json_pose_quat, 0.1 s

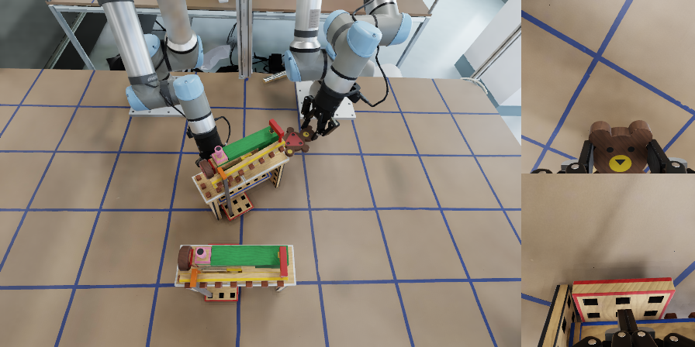R 452 -75 75, 40 23 -88, -52 86 -1, 0. L 358 219 194, 13 -22 -97, 85 52 0, 50. Camera 869 24 809, -50 5 -87, 2 100 4
{"right": {"position": [0.452, -0.075, 0.075], "rotation": [0.233, -0.260, 0.935, 0.060], "gripper": 0.000}, "left": {"position": [0.358, 0.219, 0.194], "rotation": [0.112, 0.485, 0.865, -0.065], "gripper": 0.050}}

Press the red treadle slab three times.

{"left": {"position": [0.359, 0.215, 0.194], "rotation": [0.113, 0.486, 0.865, -0.064], "gripper": 0.009}}
